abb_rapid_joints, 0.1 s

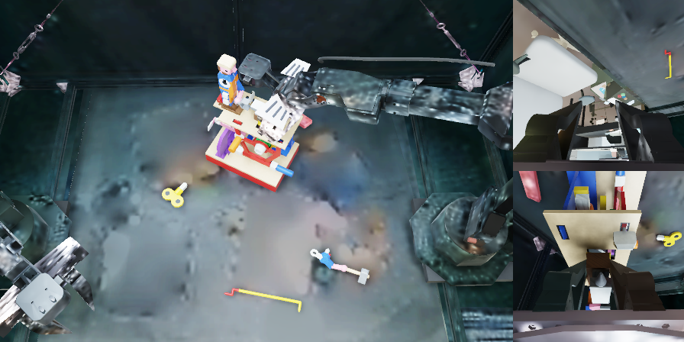R joints -25 2 13 -8 43 10, 206 -55 182, 30 42 -85, -86 50 -6, 25. L joints -41 -35 40 0 46 -2, -192 243 240, -42 -47 -78, 77 -64 -2, 40. Camera -313 -21 961, 45 -1 -89, -1 -100 1
T_ROB_R: MoveAbsJ [-24.9,2.4,13.4,-8.2,43.4,10.0], vmax, fine, tool0;
T_ROB_R: g_MoveTo 24.9;
T_ROB_L: MoveAbsJ [-41.0,-35.2,40.5,-0.2,45.6,-1.8], vmax, fine, tool0;
T_ROB_L: g_MoveTo 39.7;

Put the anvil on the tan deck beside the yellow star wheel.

T_ROB_R: MoveAbsJ [-24.7,3.1,13.6,-8.2,42.8,10.2], vmax, fine, tool0;
T_ROB_R: g_MoveTo 0.0;
T_ROB_L: g_MoveTo 39.2;
